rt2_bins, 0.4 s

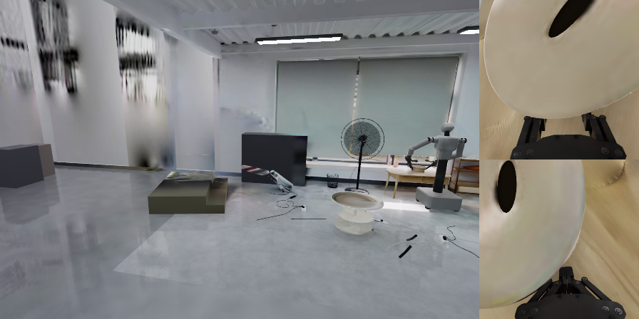R 429 45 61, 36 57 -74, 86 -51 2, 0. L 419 261 66, 42 -46 -78, -91 -25 -34, 45. Camera -4762 2376 1261, 95 21 -22, 22 -98 0

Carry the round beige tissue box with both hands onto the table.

0 134 122 111 129 128 127 255 134 122 110 128 128 127 101
